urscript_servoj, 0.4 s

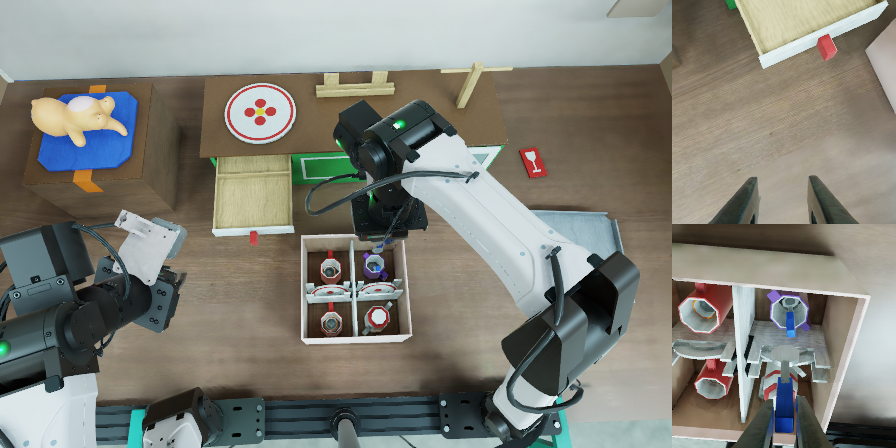R joints 33 109 102 -89 -5 29, 271 -54 180, -14 1 -99, 6 -100 -2, 7. L joints 16 54 59 -70 19 37, 208 257 225, 47 -19 -86, -39 -92 -1, 22. Camera 68 28 791, 35 -1 -94, -3 -100 0
servoj([0.5818, 1.9087, 1.7814, -1.5487, -0.0815, 0.5137]) # right
rq_move(235) # right
servoj([0.2852, 0.9410, 1.0278, -1.2288, 0.3295, 0.6376]) # left
rq_move(194) # left

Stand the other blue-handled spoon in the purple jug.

servoj([0.5784, 1.9270, 1.7797, -1.5492, -0.0717, 0.5122]) # right
rq_move(247) # right
servoj([0.3155, 0.9878, 1.0745, -1.2530, 0.3514, 0.6732]) # left
rq_move(191) # left
